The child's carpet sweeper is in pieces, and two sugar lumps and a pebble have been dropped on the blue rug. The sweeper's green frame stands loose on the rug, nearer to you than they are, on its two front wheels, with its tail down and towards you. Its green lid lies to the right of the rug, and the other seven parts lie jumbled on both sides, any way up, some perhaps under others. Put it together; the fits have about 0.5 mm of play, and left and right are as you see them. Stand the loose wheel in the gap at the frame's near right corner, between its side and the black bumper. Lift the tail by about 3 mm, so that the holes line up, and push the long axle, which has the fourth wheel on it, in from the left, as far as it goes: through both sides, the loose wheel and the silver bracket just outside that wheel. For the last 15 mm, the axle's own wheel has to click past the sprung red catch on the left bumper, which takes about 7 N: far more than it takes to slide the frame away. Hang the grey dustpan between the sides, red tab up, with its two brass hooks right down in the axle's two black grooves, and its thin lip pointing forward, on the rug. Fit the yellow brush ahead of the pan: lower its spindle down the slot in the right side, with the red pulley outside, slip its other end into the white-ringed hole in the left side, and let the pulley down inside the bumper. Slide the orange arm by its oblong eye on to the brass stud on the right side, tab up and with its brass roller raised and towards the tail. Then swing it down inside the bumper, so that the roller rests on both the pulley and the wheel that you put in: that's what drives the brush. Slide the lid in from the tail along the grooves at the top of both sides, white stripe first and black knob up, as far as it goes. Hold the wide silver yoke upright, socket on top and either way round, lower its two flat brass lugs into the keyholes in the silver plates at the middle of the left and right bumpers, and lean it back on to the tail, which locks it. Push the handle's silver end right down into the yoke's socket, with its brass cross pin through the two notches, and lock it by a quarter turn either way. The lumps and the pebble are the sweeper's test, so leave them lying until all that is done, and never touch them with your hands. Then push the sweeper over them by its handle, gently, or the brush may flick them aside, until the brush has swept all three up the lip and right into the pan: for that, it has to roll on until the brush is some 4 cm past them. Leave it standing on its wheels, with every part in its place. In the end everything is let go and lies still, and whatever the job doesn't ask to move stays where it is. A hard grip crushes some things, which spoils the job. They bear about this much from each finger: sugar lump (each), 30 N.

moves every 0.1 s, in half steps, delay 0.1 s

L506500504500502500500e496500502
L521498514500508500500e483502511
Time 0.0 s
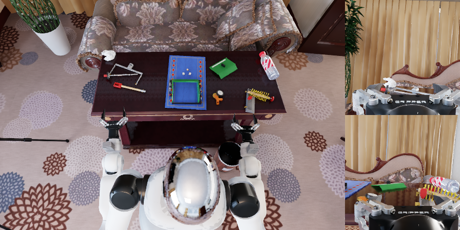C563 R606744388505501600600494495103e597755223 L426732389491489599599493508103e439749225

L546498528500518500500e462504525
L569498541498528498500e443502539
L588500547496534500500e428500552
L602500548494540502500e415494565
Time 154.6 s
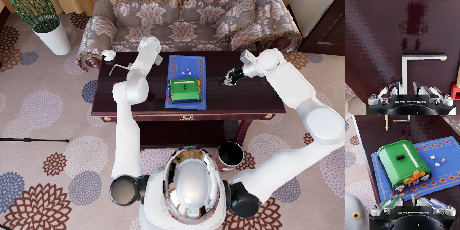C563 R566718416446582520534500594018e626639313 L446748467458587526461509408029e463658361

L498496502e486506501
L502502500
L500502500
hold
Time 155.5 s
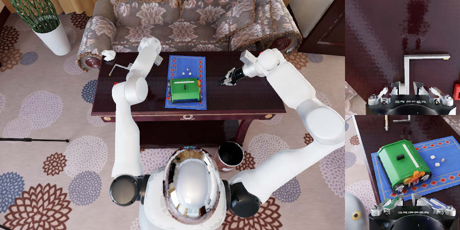C563 R566718416446582520534500594018e626639313 L445750468457586527461509408029e462660361

L487518507
L489510507502498500500
L489512507
L488516505e490530505
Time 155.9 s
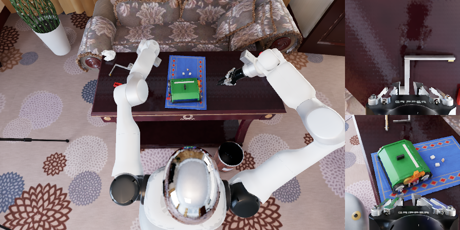C563 R566718416446582520534500594018e626639313 L443754469457586527463510408029e462665362

L490514505500498502500e488530505
L496514504
L496514504
L492512505
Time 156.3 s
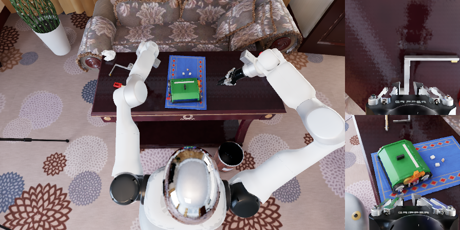C563 R566718416446582520534500594018e626639313 L441757470456586527463510407029e460670363

L494508504
L498504502500500500471
L500500502500500500471
L500500500500500500481
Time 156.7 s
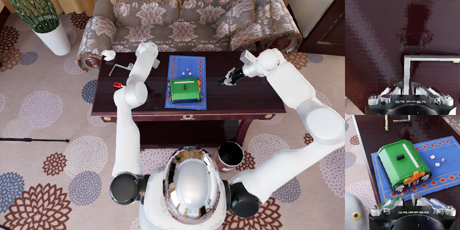C563 R566718416446582520534500594018e626639313 L440758471456586526464510407015e460671364

L502500500500500500491
L502500500500500500491
L502500500500500500491
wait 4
R478478500505490492506 L506474496500502498491
R458456501513478485506 L511446493500506496491
R442438503519472482510 L534434477505516490491
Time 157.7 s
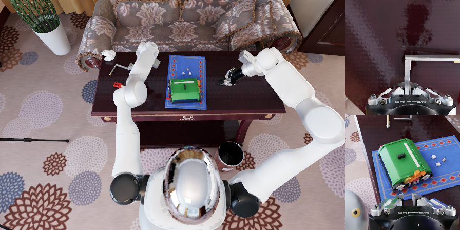C563 R564716416449584519530497595021e624637314 L441756470457586527463510408010e459667362

R444436505519474482507 L555440459507526483491
R444440503516474481510 L571456440503532482491
R444438503518472480507 L575460438503532482491
R446438502519472482510 L573458440505532482491e427434444
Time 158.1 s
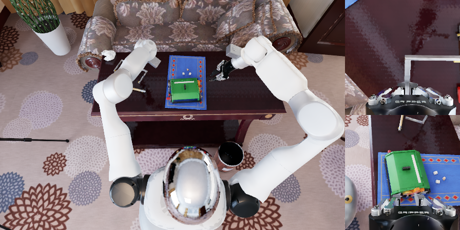C563 R554705416457588520509482598031e615629315 L452743463472588538449520416010e447647354

R446438502519474482507 L574454442507532481491e429448444
R446440504517474483509 L576456442505532482491
R444438503517472483506 L576452444505532482491
R446438504519474482505 L574452446507532481491
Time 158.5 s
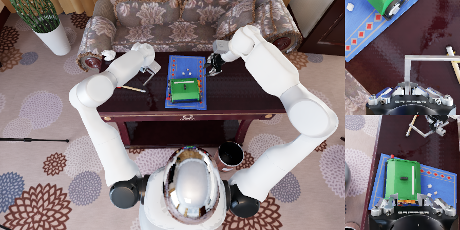C563 R543694417465591523487471595042e606623315 L467733453493589546435530431010e434635342

R444438505519474482500 L572450446507532481491
R444438503518474480500 L574452444507532481491
R444438503518474480500 L574450448506530479491
R464460501511484491500 L566456452505528482491
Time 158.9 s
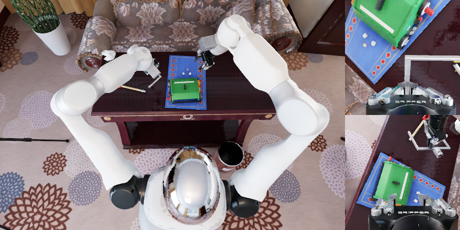C563 R533683417473592528465463586044e596618315 L482723442516586549426543449010e425631333

R488484501504496500500 L557458459505524486491
L545464466505520488491e482490473
L547464466505520488491
L547464462505522488491
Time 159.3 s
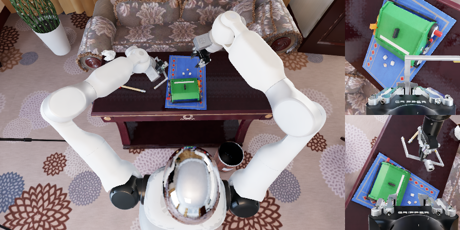C563 R530679417474592530460461583045e593617314 L494715434532582548423552463010e419630327

L543466466505520488491
L545464466505520486491
L549462464505522486491
L547464466505520488491
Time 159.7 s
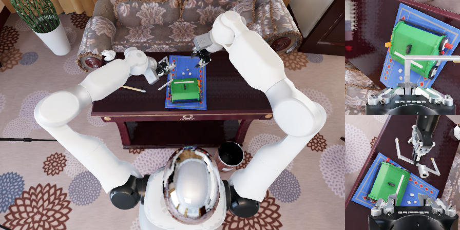C563 R530679417473592530460461583045e593617314 L502710428545577545423559475010e415630324

L547464466505520488491
L547464466505520486491
L544464468505518488491
L527478482503512492491
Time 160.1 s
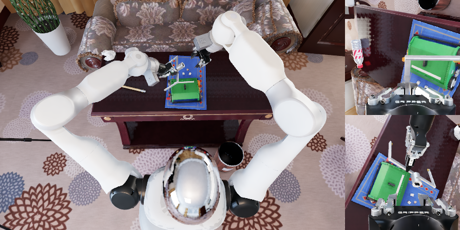C563 R530679417473592530460461583045e593617314 L513702420559571539427567490010e412631322

L521482484502510494491
L521480484502510494491
L521480486503510492491
L515484489502508494491
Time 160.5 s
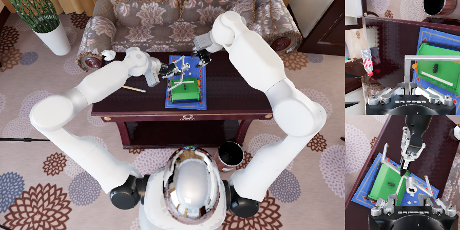C563 R530679417473592530460461583045e594617314 L519698417565567536429570497010e411632322

Re505506508 L511490489500506496491
Re507506507 L513490491502504496491
L511490493502504496491
L509492493502504496491
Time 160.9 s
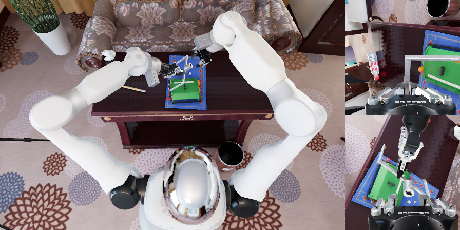C563 R530679418473591530461461583045e594617315 L521696415568565534431572500010e411633322

L509490493502506496491
L507492493
L504494498
L500496502e492512503
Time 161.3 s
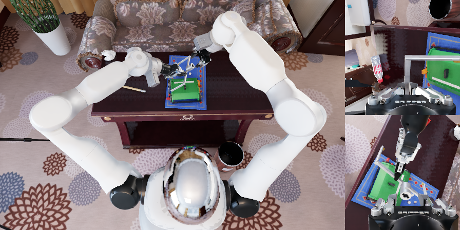C563 R530679417473592530461461583045e594617315 L523695413570564532432573503010e410633322

Le492512503
L498496502
L498496502
hold
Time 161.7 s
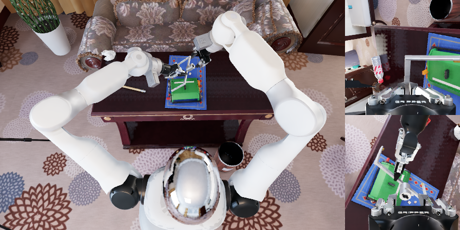C563 R530679417473592530461461583045e594617315 L523695413570564532432574503010e410634323

hold
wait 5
R497522508
R493538513498502500500
R495542510
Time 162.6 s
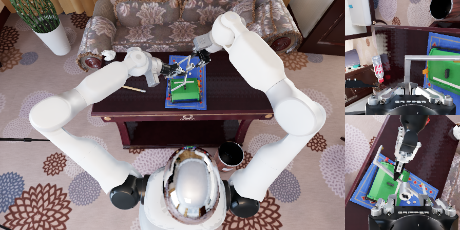C563 R529681419473591530461461583045e594618316 L523694413570563532432574503010e410635322

R493534509
R493528509
R495526506
R496522506
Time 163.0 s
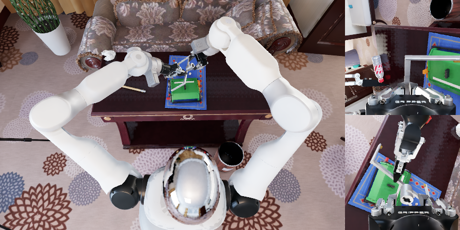C563 R528687420473592530461461584045e594619318 L523694413570563532432574503010e410635323

R496516504
R496514502e509510509
R496514504e511512511
R492516503
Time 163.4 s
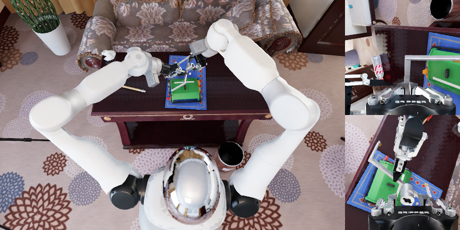C563 R528690422474592530461462584045e594621320 L523694413570563532432574503010e410635323

R494514502
R496508502
R498504500500500502460
R498502500500500502460
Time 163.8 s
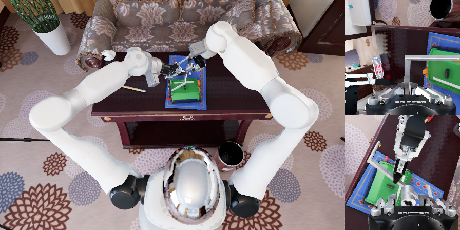C563 R527692422473592529461462584045e595622321 L523694413570563532432574503010e410635323

R500500500500500500467
R498500500500500500474
R498500500500500500474
R500500500500500500474
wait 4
L500500500500500500514
L500500500500500500512
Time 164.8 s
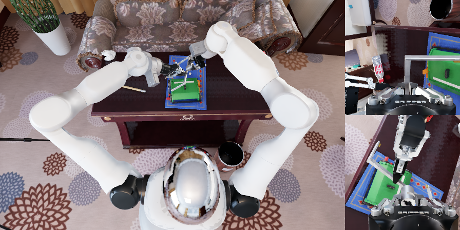C563 R527692422473592530462462584028e595622321 L523694413570563532432574503010e410635323

L500500500500500500510
hold
hold
hold
